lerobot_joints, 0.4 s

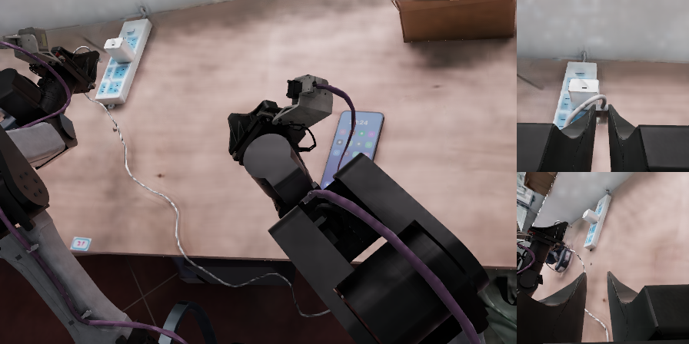R joints 47 114 50 65 15 55, 378 146 161, 85 52 1, 31 -48 -82, 19. L joints 38 133 88 45 38 -1, 557 530 152, 100 0 -1, 0 -100 3, 11. Camera 1 -191 716, 42 42 -81, 19 -91 -37
{"right_j1.pos": 46.7, "right_j2.pos": 113.9, "right_j3.pos": 49.7, "right_j4.pos": 64.7, "right_j5.pos": 15.0, "right_j6.pos": 54.7, "right_grip.pos": 22, "left_j1.pos": 37.8, "left_j2.pos": 133.2, "left_j3.pos": 87.8, "left_j4.pos": 44.6, "left_j5.pos": 37.6, "left_j6.pos": -1.2, "left_grip.pos": 13}

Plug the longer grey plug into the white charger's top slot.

{"right_j1.pos": 46.7, "right_j2.pos": 114.2, "right_j3.pos": 49.7, "right_j4.pos": 64.7, "right_j5.pos": 15.0, "right_j6.pos": 54.7, "right_grip.pos": 22, "left_j1.pos": 38.0, "left_j2.pos": 132.7, "left_j3.pos": 86.8, "left_j4.pos": 44.7, "left_j5.pos": 38.3, "left_j6.pos": -1.0, "left_grip.pos": 0}
